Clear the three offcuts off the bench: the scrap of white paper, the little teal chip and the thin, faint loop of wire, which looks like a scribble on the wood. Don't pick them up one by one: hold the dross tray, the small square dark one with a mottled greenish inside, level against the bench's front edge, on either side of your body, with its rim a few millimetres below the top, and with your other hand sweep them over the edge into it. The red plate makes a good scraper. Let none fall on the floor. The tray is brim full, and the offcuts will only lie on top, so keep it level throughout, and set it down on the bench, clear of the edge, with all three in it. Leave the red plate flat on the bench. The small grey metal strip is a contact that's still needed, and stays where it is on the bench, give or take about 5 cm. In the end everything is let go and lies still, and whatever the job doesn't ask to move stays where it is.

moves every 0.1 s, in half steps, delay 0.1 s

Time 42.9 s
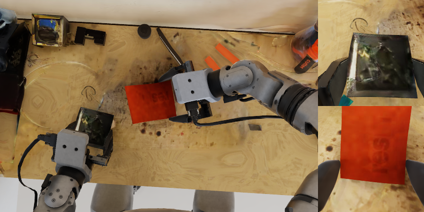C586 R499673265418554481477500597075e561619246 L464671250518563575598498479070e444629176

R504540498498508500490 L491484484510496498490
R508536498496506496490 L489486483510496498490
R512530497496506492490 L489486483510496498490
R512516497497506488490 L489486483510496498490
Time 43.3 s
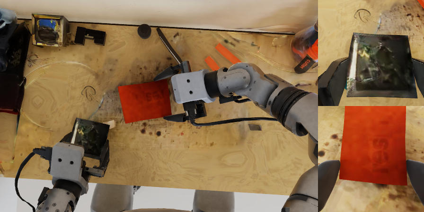C586 R497674265415550482478498598075e560621246 L463671244516563576598497481070e444624172

R508506496497506486490e512494495 L489486483508496500490e499470484
R506494496497504484490e514488497 L489486481508496500490e497470486
R502484498499500488490 L489488481508496498490
R494476496500500490490 L491488480508496498490
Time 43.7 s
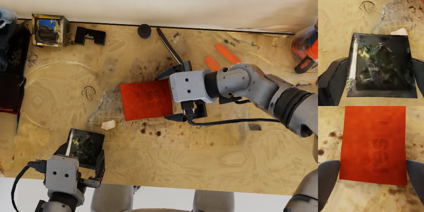C586 R499674265419557484482502598075e561619246 L460671239514563577599498484070e445618169

R482468499502498494490 L491488482508498498490
R480470501502500490490 L489488479508496500490
R476472503500500490490 L489488479508496500490
R474476503503500488490 L489490479508496500490
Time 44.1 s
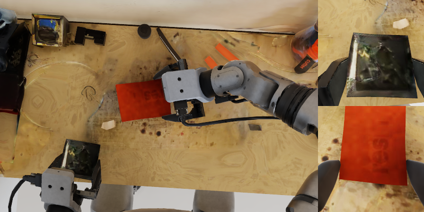C586 R496670266423562485481501598075e561615248 L458671234512562577599497486070e446614166

R472480503503502486490 L489490479508496498490
R470482501503502486490 L487490477506496498490
R470482501501502484490 L487490475506496500490
R470482503501500484490 L487490475506496500490
